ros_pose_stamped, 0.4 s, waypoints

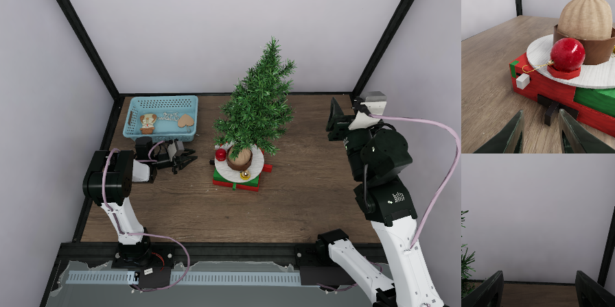R 263 -273 477, 100 4 7, 4 -100 0, 56. L 355 154 92, 33 -92 -21, -94 -34 0, 26. Camera -168 -8 952, 52 2 -85, 0 -100 -2
right_pose: {position: {x: 0.2631, y: -0.2730, z: 0.4773}, orientation: {x: -0.683, y: -0.012, z: -0.731, w: 0.016}}
right_gripper: {position: 0.0560}
left_pose: {position: {x: 0.3553, y: 0.1543, z: 0.0919}, orientation: {x: 0.637, y: -0.445, z: 0.514, w: 0.363}}
left_gripper: {position: 0.0264}

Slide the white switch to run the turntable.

finished: true
